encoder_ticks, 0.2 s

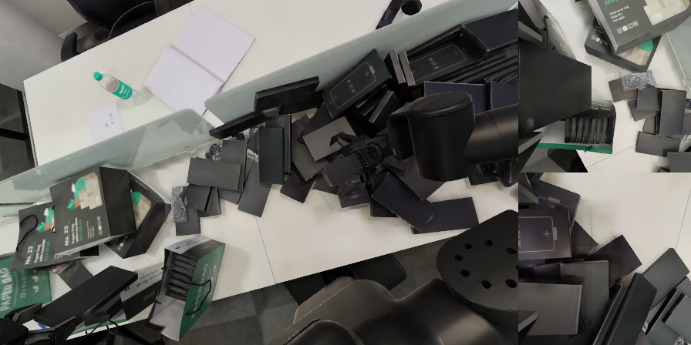R joints -40 -98 66 -153 -33 47 27, 230 -260 191, 12 27 -95, 99 -14 8, 106. L joints 1 103 19 -119 22 77 -91, 346 439 431, 0 -13 -99, -72 -69 9, 94. Camera 230 -123 877, 18 9 -98, -61 -77 -18
1592,931,2799,304,1668,2588,2351,106,2064,3218,2259,691,2294,2920,1012,94

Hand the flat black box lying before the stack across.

1685,952,2834,309,1817,2659,2361,106,2047,3254,2170,819,2295,2885,1034,88
